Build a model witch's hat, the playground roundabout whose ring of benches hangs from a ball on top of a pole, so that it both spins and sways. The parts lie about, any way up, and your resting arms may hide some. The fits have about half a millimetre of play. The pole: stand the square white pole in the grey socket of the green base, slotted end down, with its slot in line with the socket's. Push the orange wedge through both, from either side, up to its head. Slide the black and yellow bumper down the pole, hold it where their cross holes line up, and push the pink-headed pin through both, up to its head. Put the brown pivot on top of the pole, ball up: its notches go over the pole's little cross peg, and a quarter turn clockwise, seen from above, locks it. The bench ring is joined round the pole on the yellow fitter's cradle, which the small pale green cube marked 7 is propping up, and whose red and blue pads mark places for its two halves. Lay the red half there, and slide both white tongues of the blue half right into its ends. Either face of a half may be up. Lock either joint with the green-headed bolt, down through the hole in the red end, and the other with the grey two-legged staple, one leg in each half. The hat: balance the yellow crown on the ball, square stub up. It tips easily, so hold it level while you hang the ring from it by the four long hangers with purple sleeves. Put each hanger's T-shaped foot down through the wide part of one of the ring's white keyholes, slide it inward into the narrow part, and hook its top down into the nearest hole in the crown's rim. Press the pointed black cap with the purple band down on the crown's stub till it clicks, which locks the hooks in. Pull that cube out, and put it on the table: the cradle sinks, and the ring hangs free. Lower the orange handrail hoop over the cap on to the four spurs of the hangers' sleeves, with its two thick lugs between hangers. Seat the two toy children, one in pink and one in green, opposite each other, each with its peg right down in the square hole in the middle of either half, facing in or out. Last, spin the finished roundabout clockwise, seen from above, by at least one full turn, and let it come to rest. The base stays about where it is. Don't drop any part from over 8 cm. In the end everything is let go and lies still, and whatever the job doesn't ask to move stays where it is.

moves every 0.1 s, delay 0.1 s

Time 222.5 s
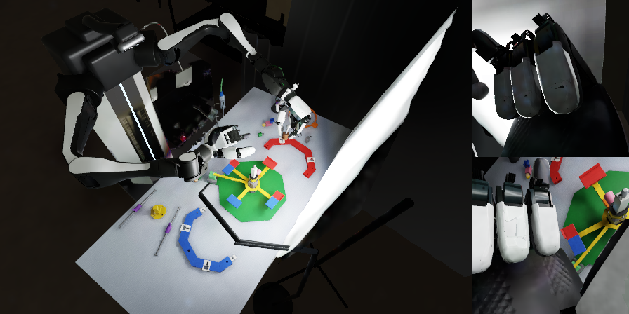C556 R511673387594533488504457410090 L548694409455539419588502452021

L489484475501506494490
L487479469500507493490
L481482466501507494490
L478484465502506495490
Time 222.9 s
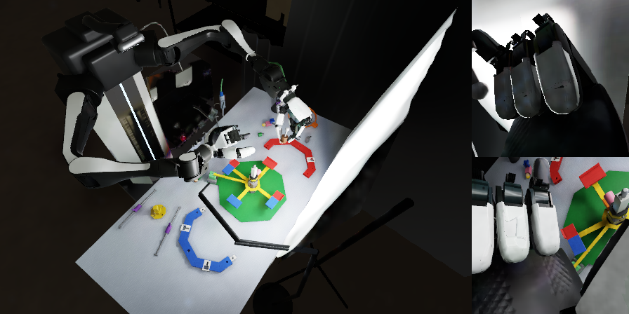C556 R511673387594533488504457410090 L545688400453543423585497447021

L477487466503507495490
L473491467504507496490
L469496469506506497490
L468498471507506496490
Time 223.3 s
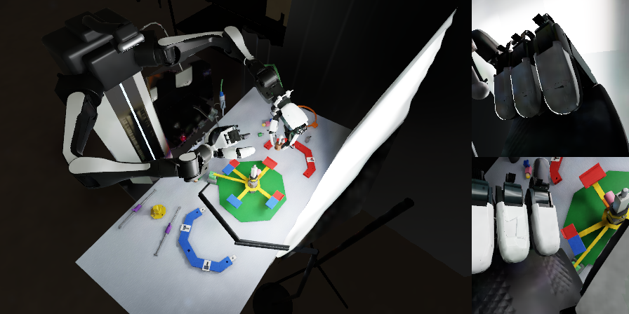C556 R511673387594533488504457410090 L537684389451550429581495441021

L466501475507506497490
L467503479506506497490
L471505484506505498490
L476504487505504498490
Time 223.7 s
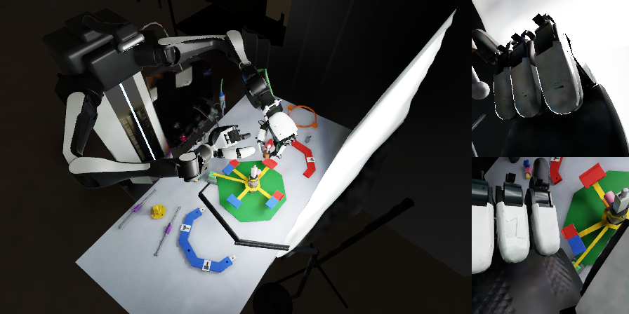C556 R511673387594533488504457410090 L525685381449558437576497436021

L485502492503502499490
L489504495502502499490
L492507497
L494509498502501499490
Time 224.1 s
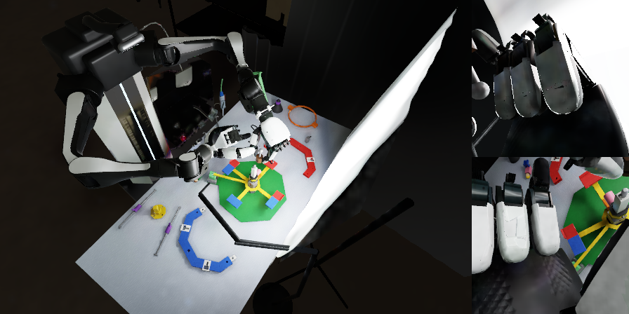C556 R511673387594533488504457410090 L520686378448561440575499433021

L494509498
L494507498
L494506498501501499490
L494506498502501499490
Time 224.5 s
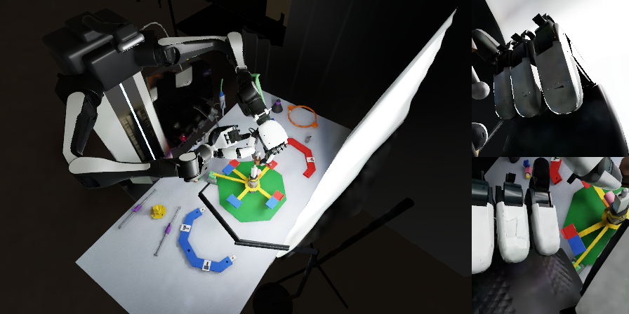C556 R511673387594533488504457410090 L518689378448563442574499433021

L495506498
L496504499
L498502500
hold
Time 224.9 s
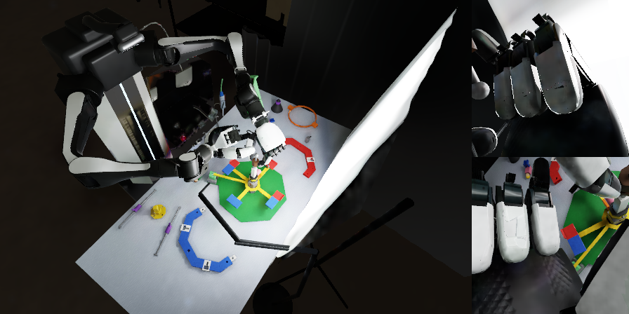C556 R511673387594533488504457410090 L517691377448564443574500433021

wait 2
L501502502
L502505503500499499490
L503505503499498499490
L501503503
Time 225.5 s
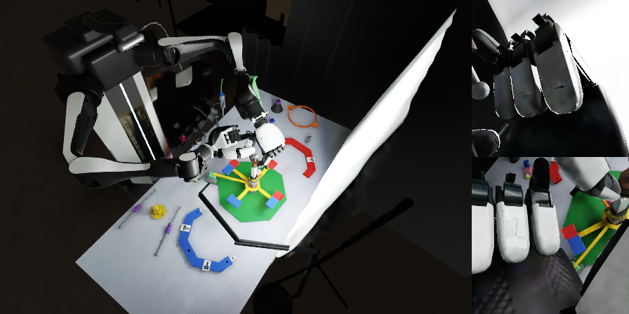C556 R511673387594533488504457410090 L516692377449564442574499433021

L501502502
L501501501
hold
hold
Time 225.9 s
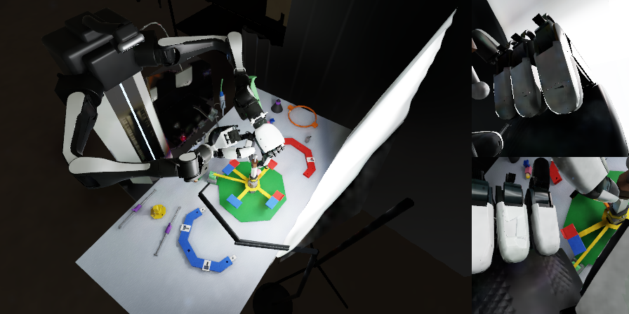C556 R511673387594533488504457410090 L516693377449564442574499433021

hold
L502500502
L503500502501499501490
L502502502
L501503500
L501503500
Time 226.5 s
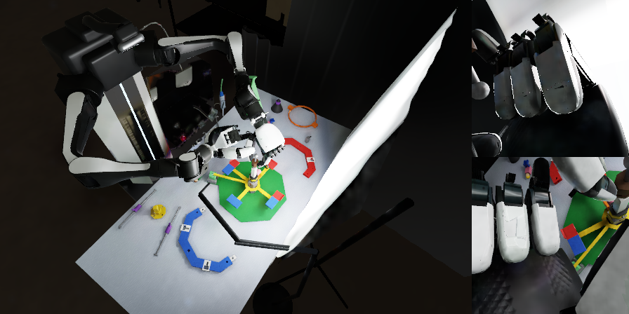C556 R511673387594533488504457410090 L517693378449564442575500434021

L501504500
L500504500
L500504500
L500505500
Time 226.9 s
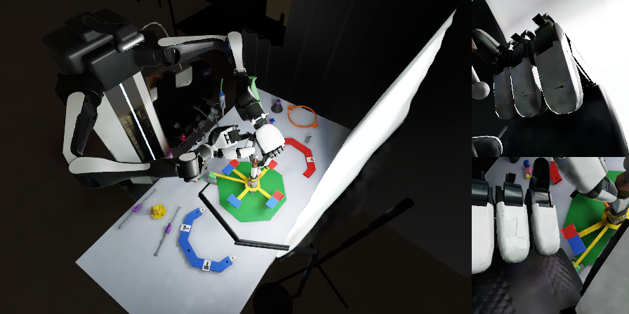C556 R511673387594533488504457410090 L517694378449564442575500434021

L500506500
L500506500
L500506500
L501506500
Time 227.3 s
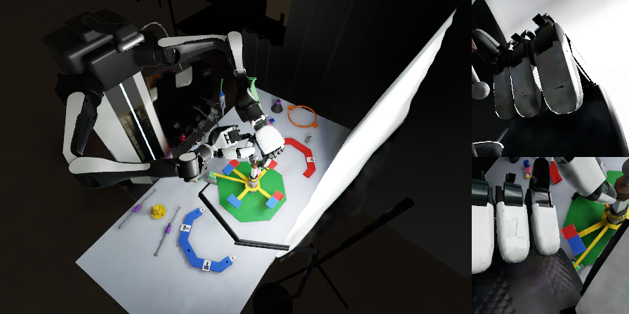C556 R511673387594533488504457410090 L517696378449564442575500434021

L501506500
L501505500
L501505501
L501505501
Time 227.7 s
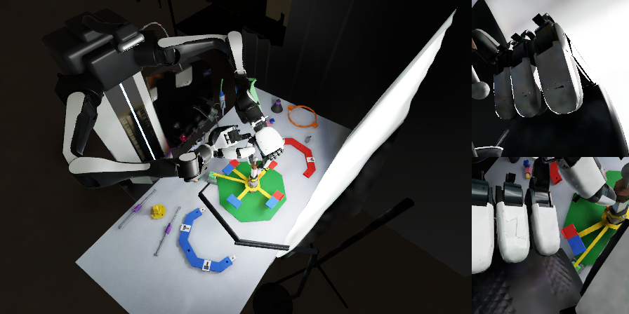C556 R511673387594533488504457410090 L517698378449563442575500434021

L501506501
L501507501
L501509502
L500500500500500500490
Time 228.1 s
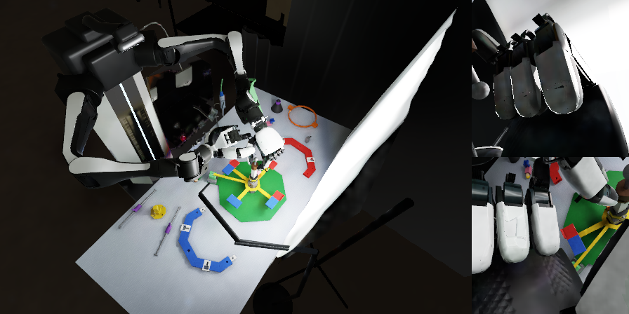C556 R511673387594533488504457410090 L517698377449562440575499434021

L500500500
hold
hold
L499503499
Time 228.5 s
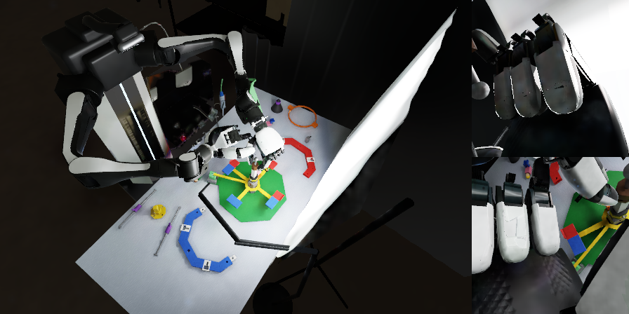C556 R511673387594533488504457410090 L517698377449562441575498434021

L499505499
L499506499
L500500500500500500490
hold
